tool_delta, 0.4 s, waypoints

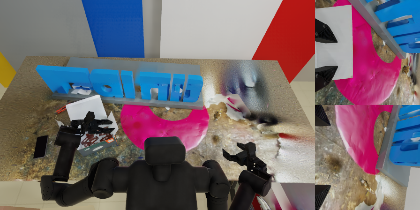R 473 1098 421, -31 59 75, 93 1 38, 103. L -286 1103 556, 75 58 32, 39 0 -92, 45. Camera 1258, 2 83 55, 100 -2 0

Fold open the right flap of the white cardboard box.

L501504524500494500499
